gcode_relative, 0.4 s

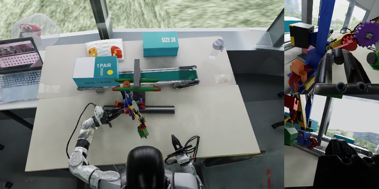R 210 -128 127, 89 36 28, 29 -92 28, 0. L 345 124 134, 43 -90 3, -89 -42 20, 15. Camera -30 8 1063, 45 0 -90, -3 -100 -2

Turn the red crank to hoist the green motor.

T1 G91 G1 X0.2 Y-0.7 Z0.1 A0.1 B0.0 C-0.2 S0.0
T2 G91 G1 X-3.9 Y-10.5 Z-1.9 A-1.4 B-0.3 C3.8 S0.0
